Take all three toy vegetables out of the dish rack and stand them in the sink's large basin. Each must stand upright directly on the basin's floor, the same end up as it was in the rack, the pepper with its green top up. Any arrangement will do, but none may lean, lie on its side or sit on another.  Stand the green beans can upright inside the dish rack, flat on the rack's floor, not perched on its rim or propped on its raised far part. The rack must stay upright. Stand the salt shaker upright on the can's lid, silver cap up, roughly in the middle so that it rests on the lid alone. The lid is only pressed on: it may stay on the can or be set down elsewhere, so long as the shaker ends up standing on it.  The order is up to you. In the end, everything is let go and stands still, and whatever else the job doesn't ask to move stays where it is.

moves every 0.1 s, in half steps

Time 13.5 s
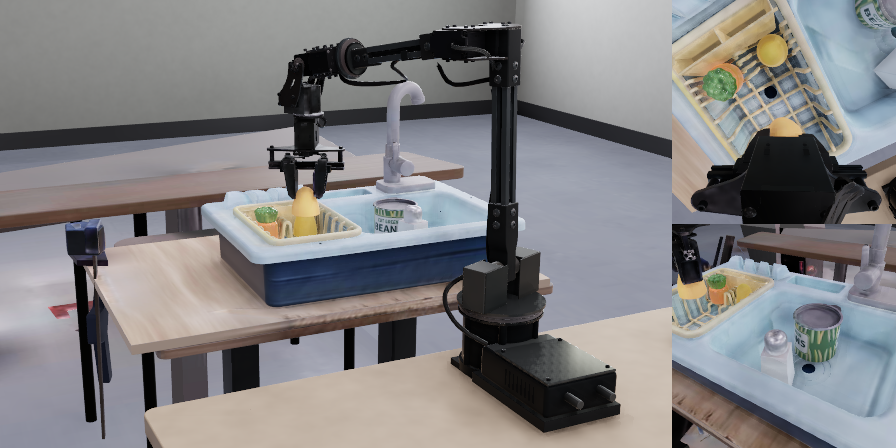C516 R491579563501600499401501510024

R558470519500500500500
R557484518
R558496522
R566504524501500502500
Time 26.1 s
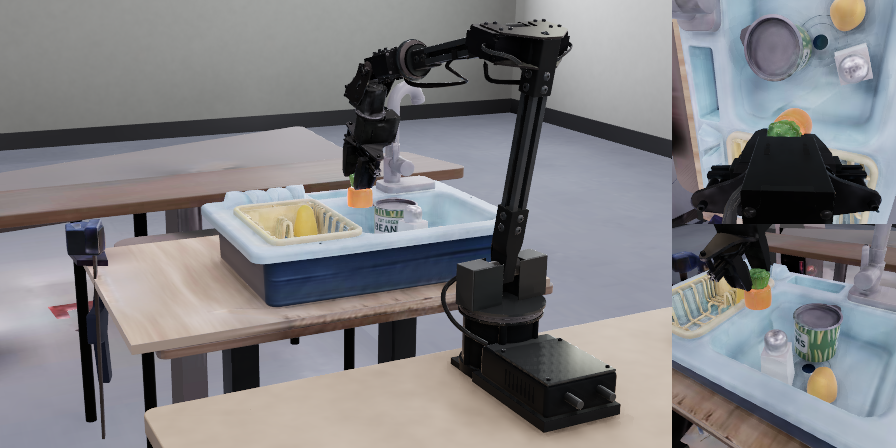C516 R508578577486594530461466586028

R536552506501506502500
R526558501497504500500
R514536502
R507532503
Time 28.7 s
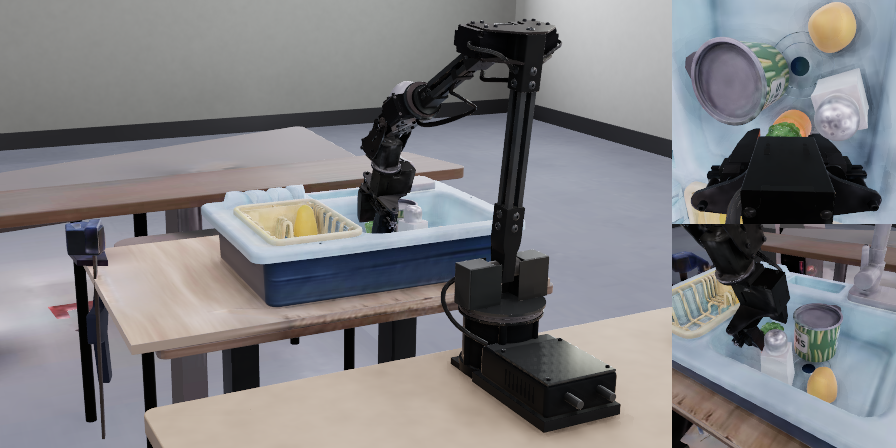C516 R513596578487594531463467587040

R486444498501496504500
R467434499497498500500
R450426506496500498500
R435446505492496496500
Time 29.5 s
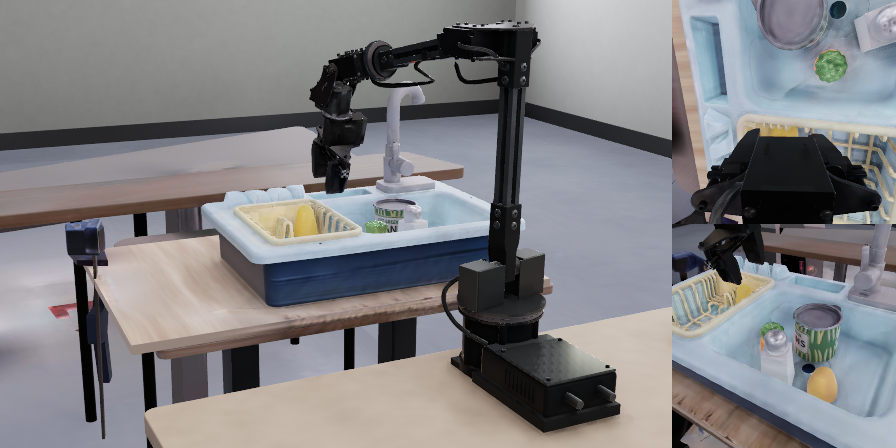C516 R496580580489596525462473589040

R463498500495496496500
R474500499495498496500
R484506499
R490514497
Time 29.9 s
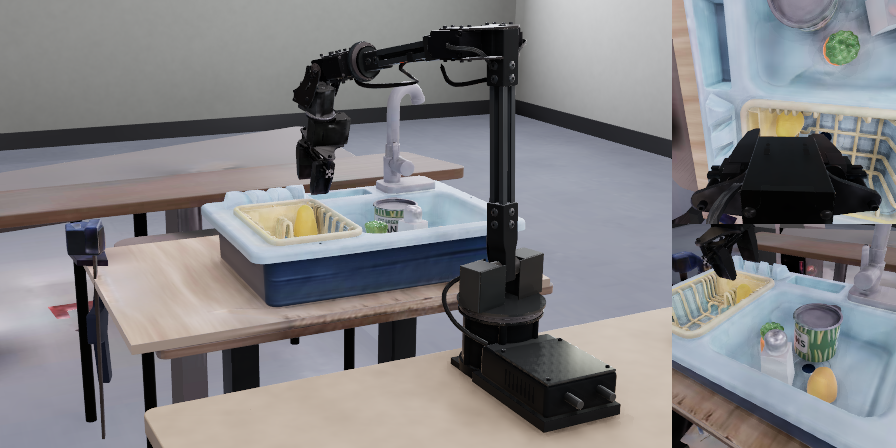C516 R492580580490597522461476589040

R495514496
R495514496
R494514499
R494516499
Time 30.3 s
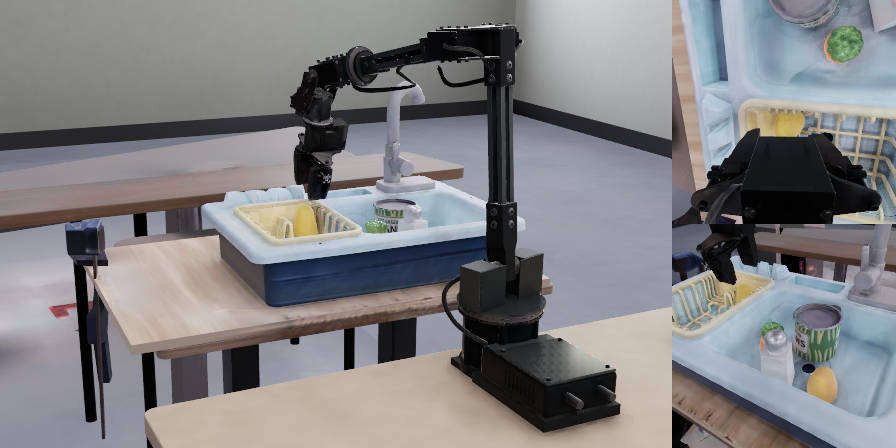C516 R491582580490597522461475589040

R494510499
R497504500
hold
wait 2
R496516501500498500494
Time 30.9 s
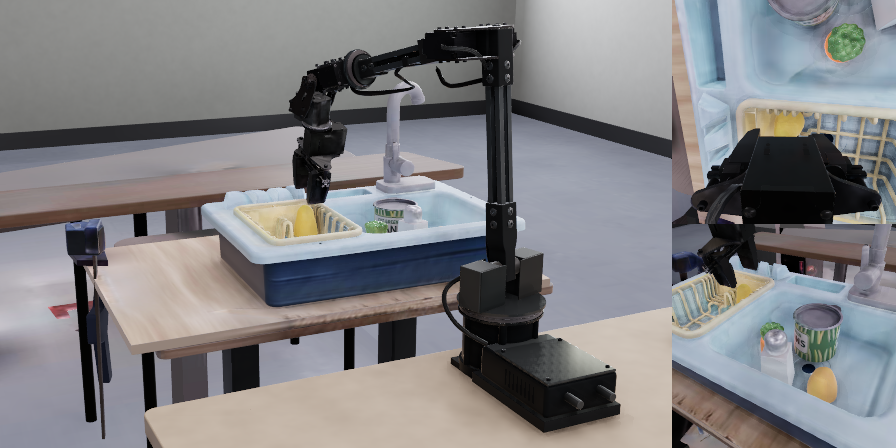C516 R490584580490597523461475589039

R491532504500496500494
R494536502498496497495
R497530502
R504518505
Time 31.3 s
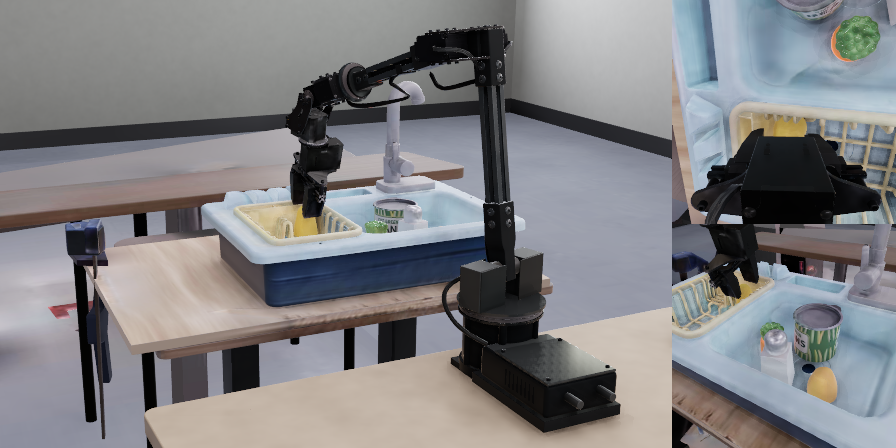C516 R489589581490597522460476589034

R509512509500502500500
R507506507500504500494
R504502502500502500494
R503502500499500498488
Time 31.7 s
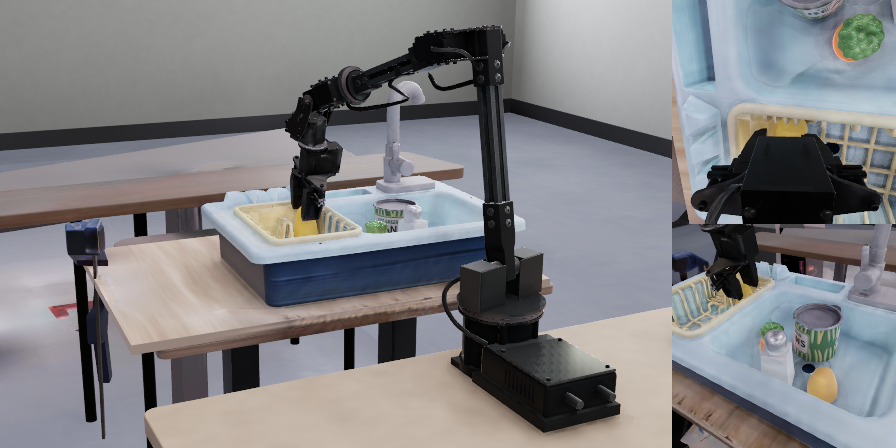C516 R489591581490597522460476588027

R503500500499500498488
R503500500500500500488
R503500500500500500488
R503500500499500498494
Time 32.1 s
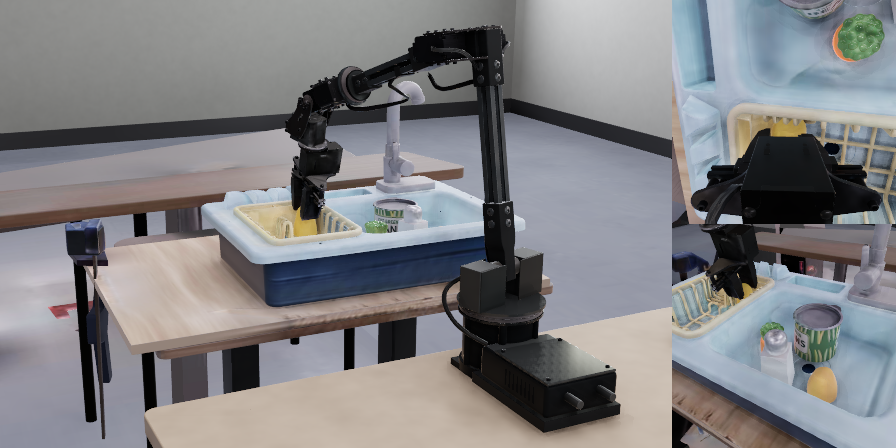C516 R489591581490597522460476588023

R501500502500500500494
R500476500500502503494
R497450500500502503504
R499434498
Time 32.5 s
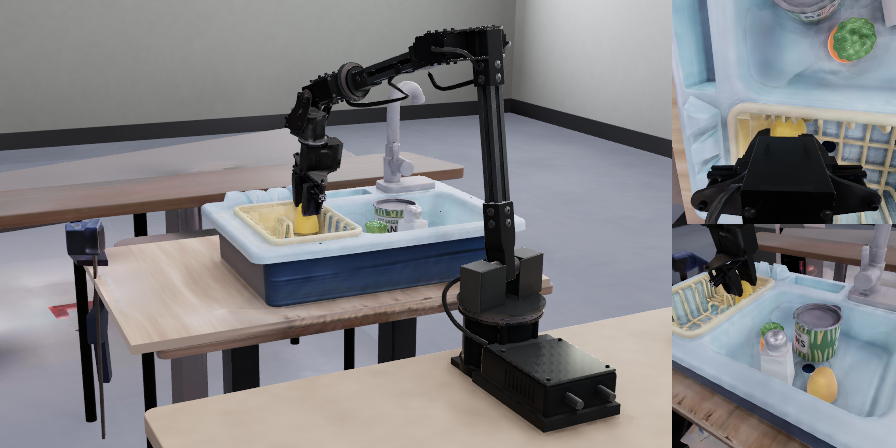C516 R490587581492598520460478589023

R498422501
R500434500
R499448498
R499472498
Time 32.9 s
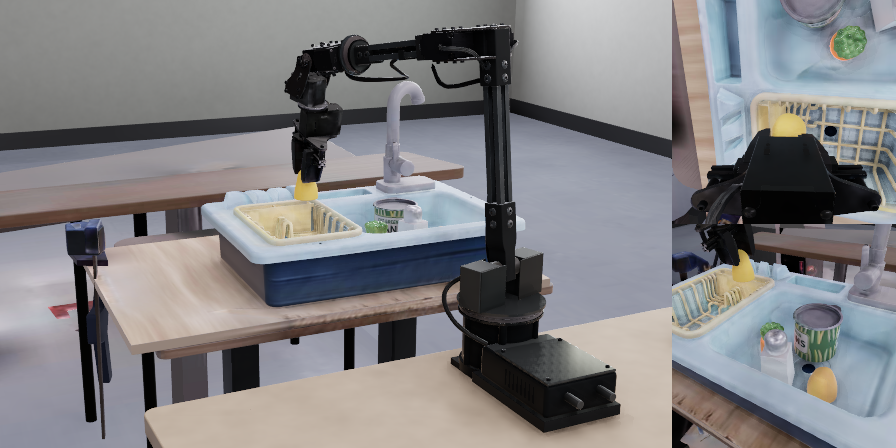C516 R490577582491597522461477589023

R499486498
R499492496
R499492496
R498494497
R500494497
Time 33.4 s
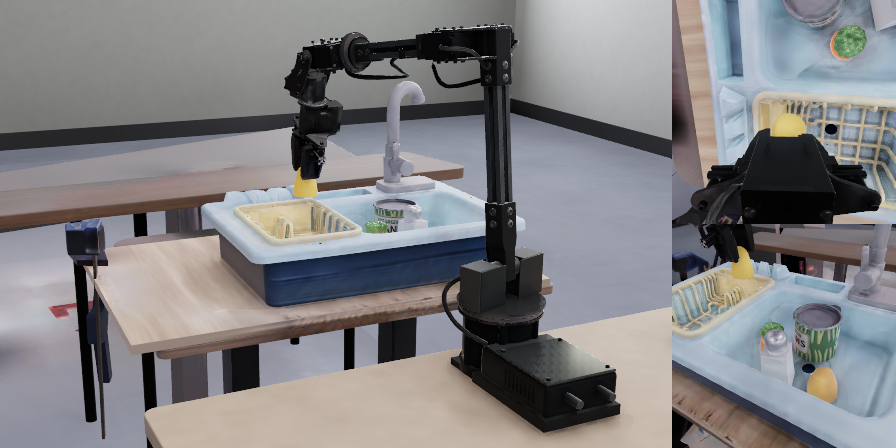C516 R490576581491597521461477589023

R499494498
hold
hold
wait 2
R511484502
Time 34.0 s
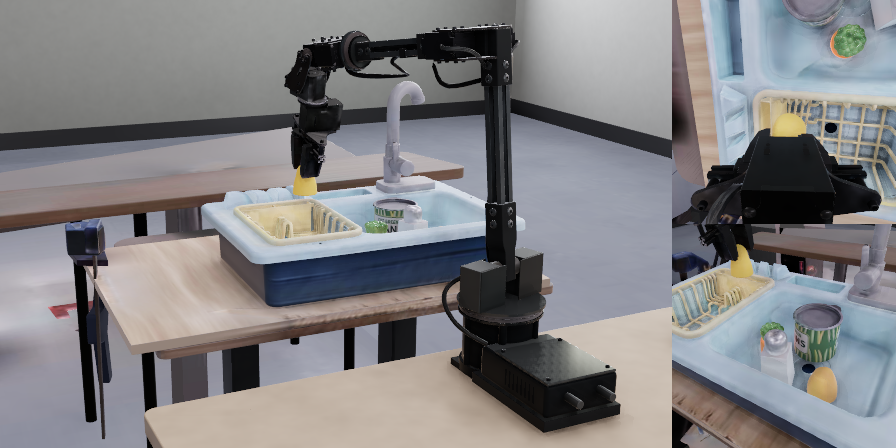C516 R490575581491597521460477589023

R524470505
R547478513
R566496516
R565504518
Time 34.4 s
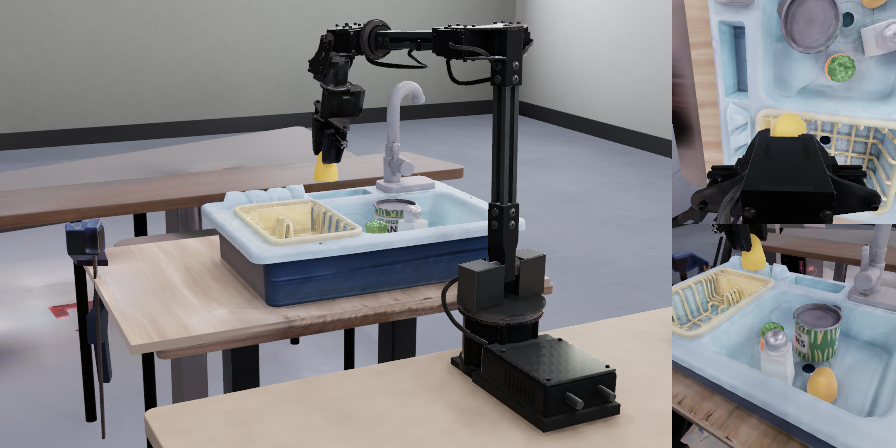C516 R499571583490597521460477589023

R566506516
R570504518
R571504520504504502500
R571504520504506502500
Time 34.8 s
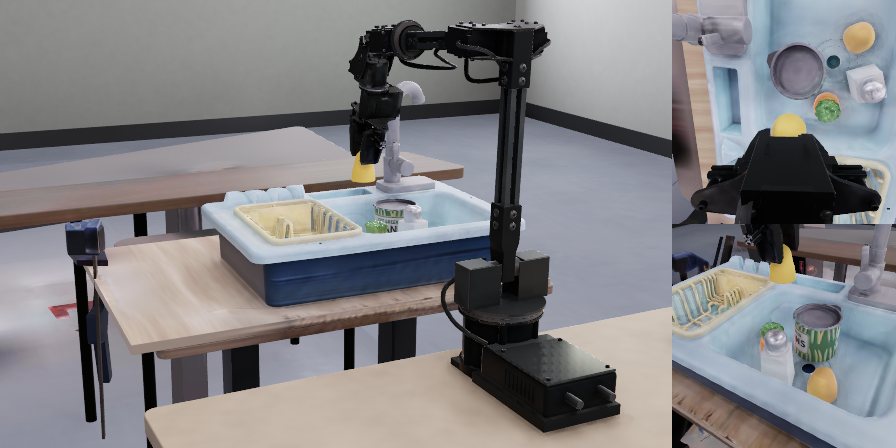C516 R511572586490597521460477589023

R573504519
R570504518
R573508519
R576512519500504500500
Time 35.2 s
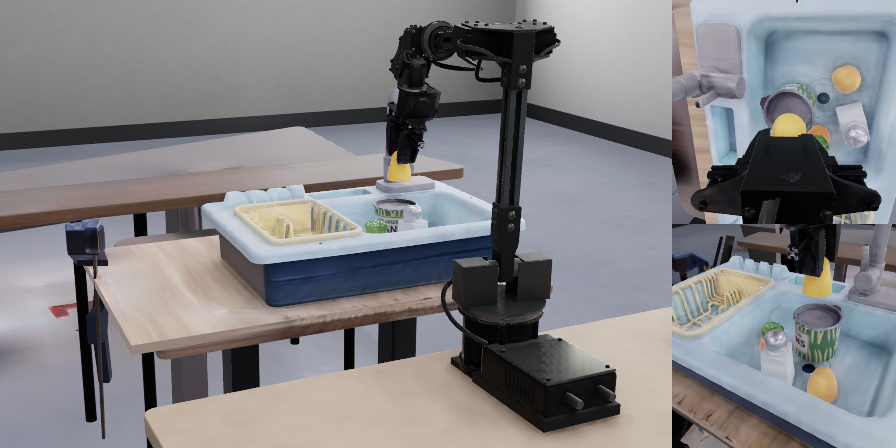C516 R525573589489597521460476588023

R573514519
R562534517
R554554513
R534546505
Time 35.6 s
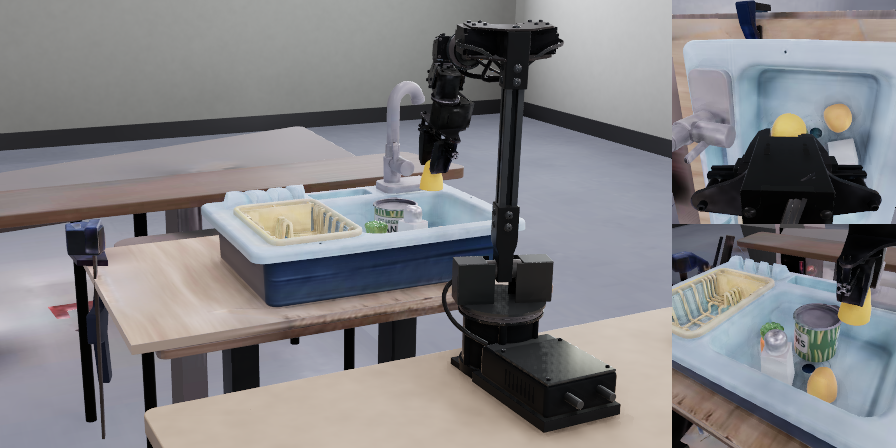C516 R536578592490597522461476589023

R517552503
R502558503
R502562499
R502540499
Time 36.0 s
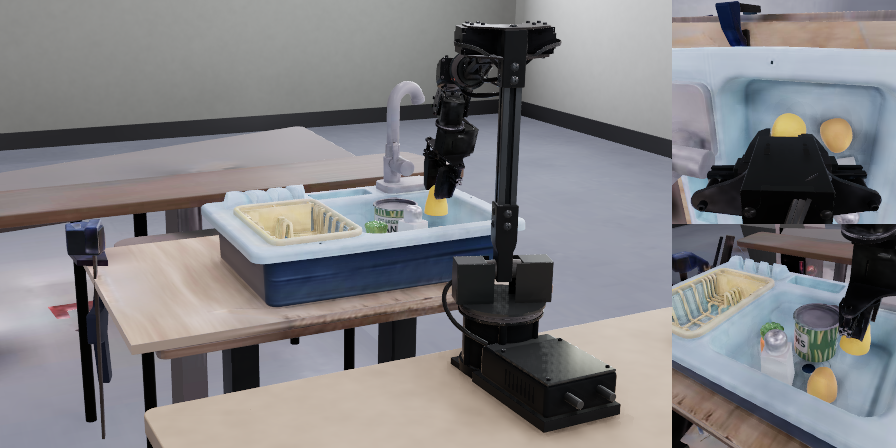C516 R537587592490597522461476589023

R502532499
R501532502
R500534500
R502530499
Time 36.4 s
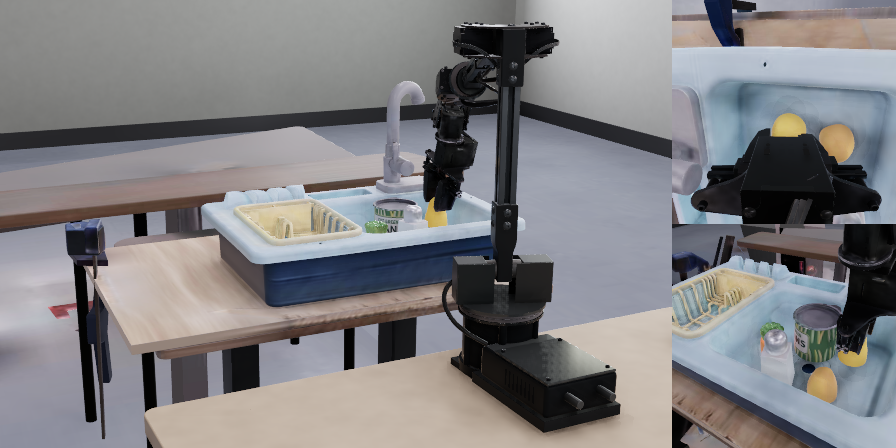C516 R537591593490597522461476589023

R502526499
R502524499
R502522499
R500524500
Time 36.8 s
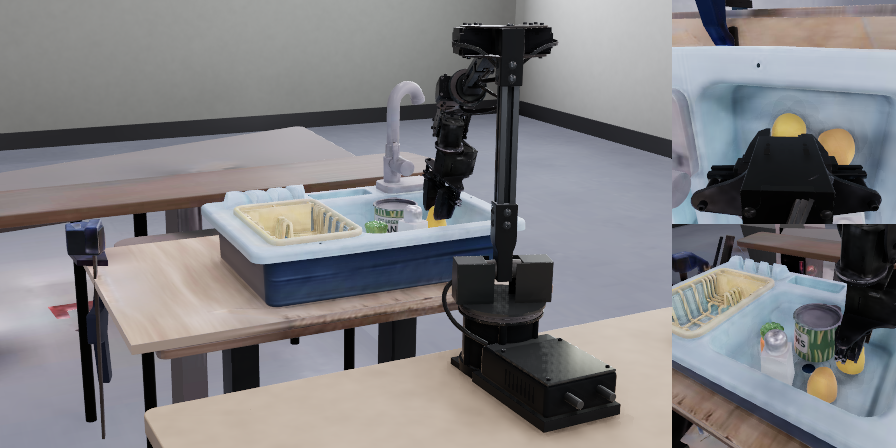C516 R537594592490597522461476589023

R501520502
R502518499
R502514499500500500514
R503510500500500500512
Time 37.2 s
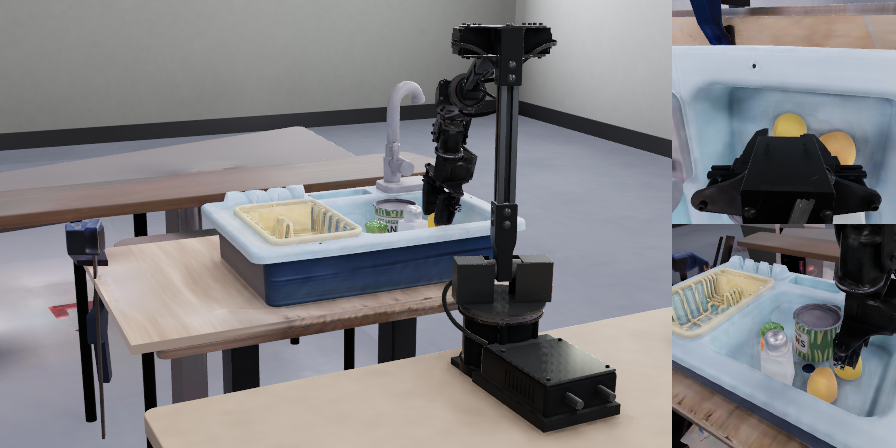C516 R537596592489597522461476589030

R501508502500502500508
R501506502
R500508500
R500508500
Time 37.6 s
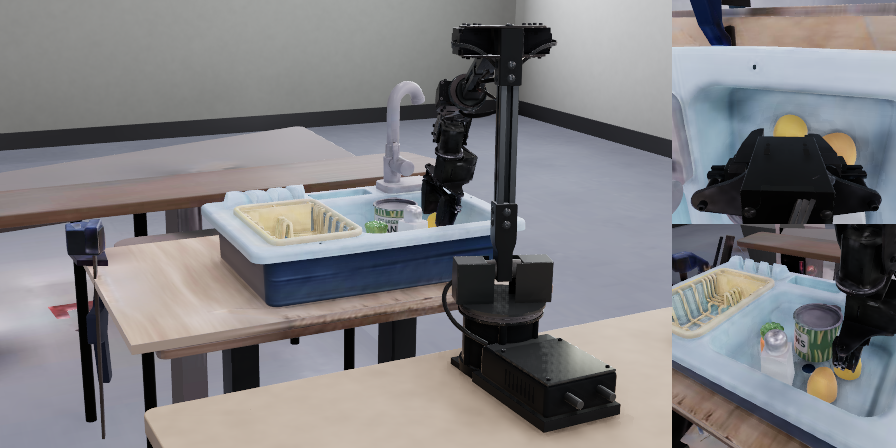C516 R537596593489597522461476589034

R500506500
hold
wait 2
R497468500500498497500
R493436500
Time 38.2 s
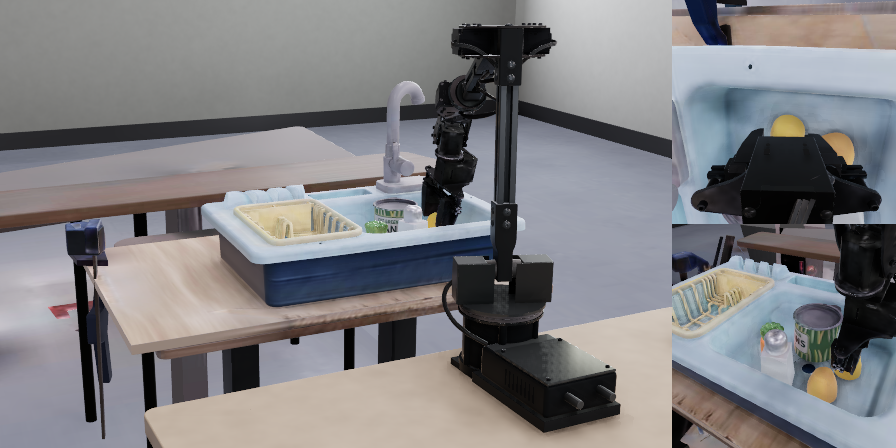C516 R537595592490597520461478589034

R476422488490490493494
R462416481485484489494
R452448475482480488490
R458476479485482489493
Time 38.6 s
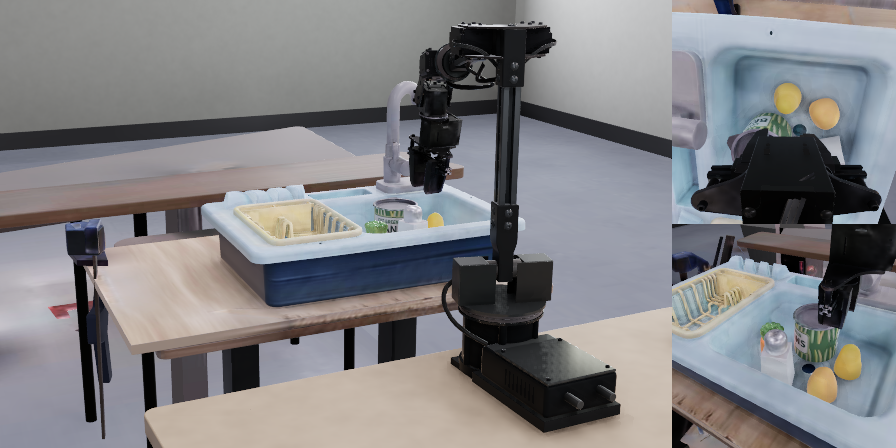C516 R531583588495599509453490587025

R468490479483486490500
R478490486488490494500
R485504493492494496500
R492510496496498495500
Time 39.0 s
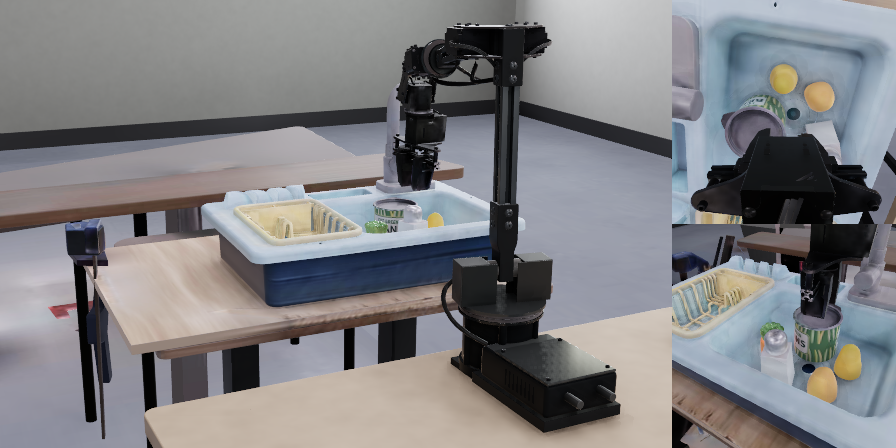C516 R528583586497600502448497585023

R494512495496498495500
R494512495496496498500
R494512495
R494514495498496497500
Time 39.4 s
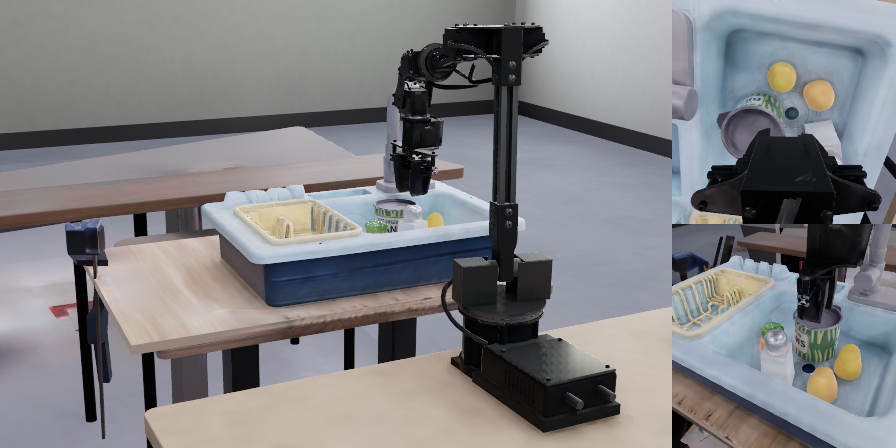C516 R527585586499600500447499585023

R494510495
R496504498
hold
hold
hold
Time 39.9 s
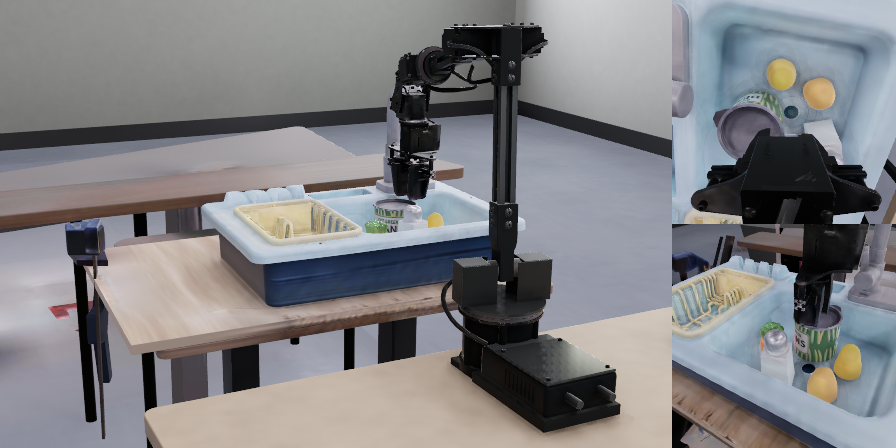C516 R526586585499600500446500584023

R498514501499498498500
R497528502499496498500
R498530501
R499524498
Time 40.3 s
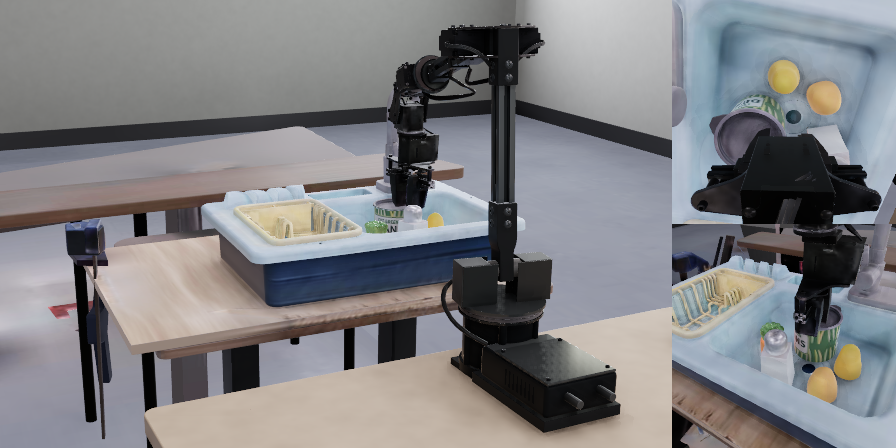C516 R526590586500600500446500584023

R499514498
R499510498
R500506500500498500478
R500504500500498500478
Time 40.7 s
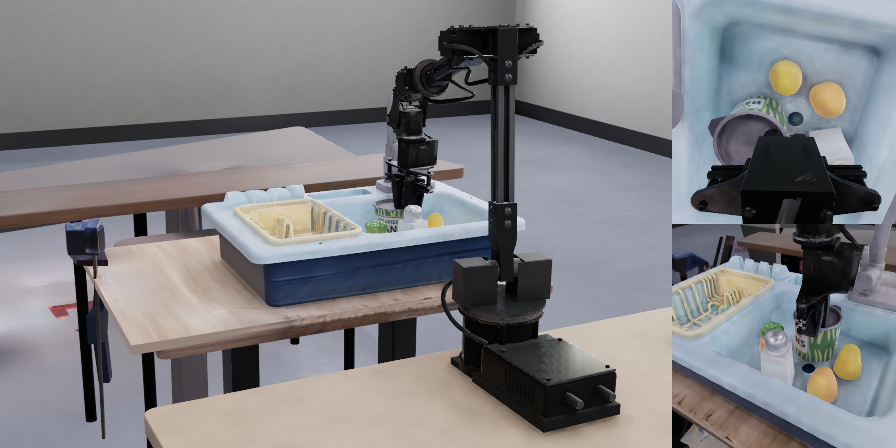C516 R526591586499600501445499584008

R500504497497500500491
R500504497497500500495
R500504497497500500495
R502504496499498498495
R502470499
R500438500500500500495
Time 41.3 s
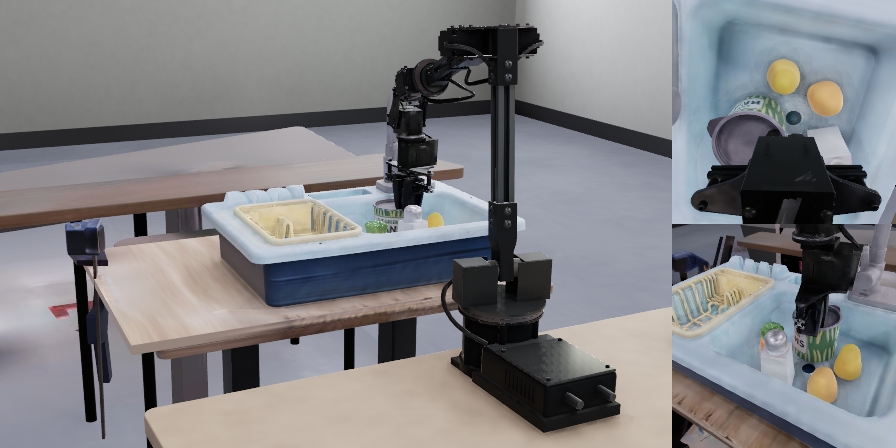C516 R526590585500600498445502584006

R500432497
R501434504507500503495
R500456503
R500478503
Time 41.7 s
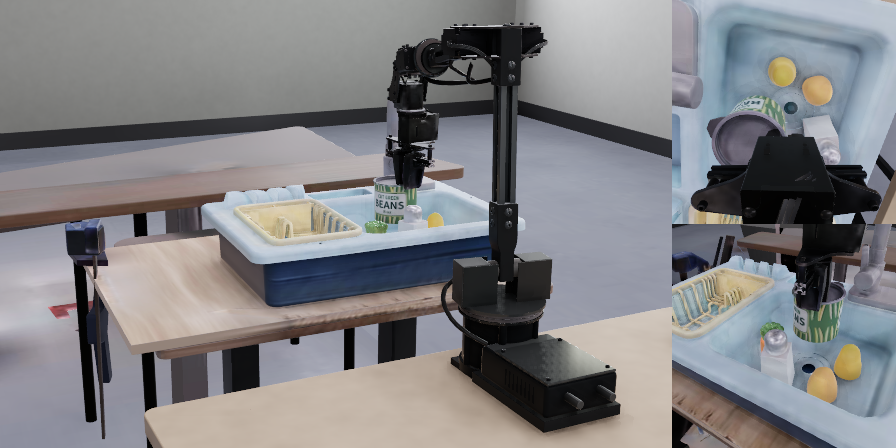C516 R526582585500600499445501584006

R501486502
R500488500
R500488500
R500488500
R500490500
R500492500
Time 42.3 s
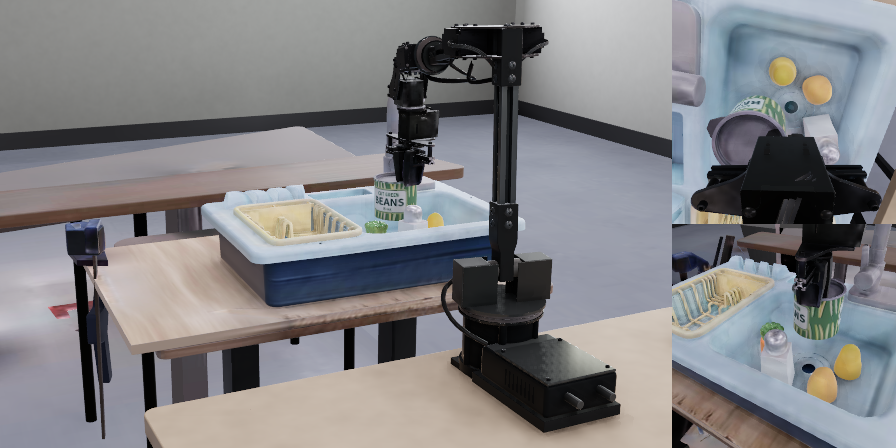C516 R526581585500600499445501584006

hold
hold
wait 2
R494476495500496500495
R487454489500492500495
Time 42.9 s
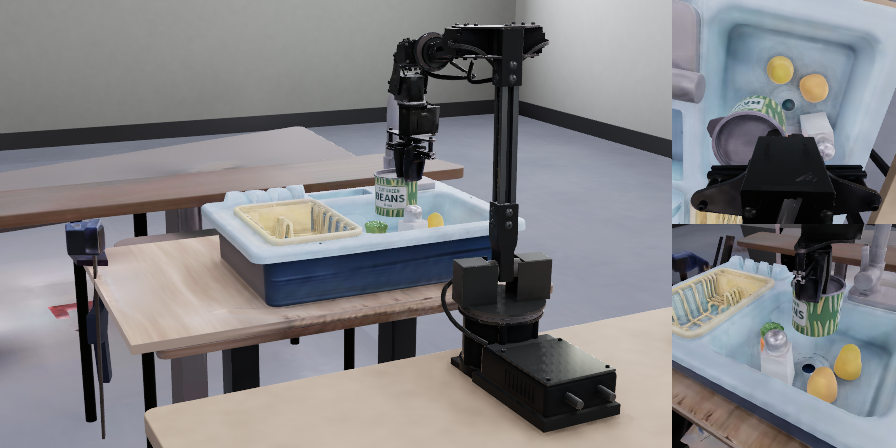C516 R526578584500600498444501583006

R467462472500482500495
R450480455500472500495
R457494462499476498495
R456498460499474498495
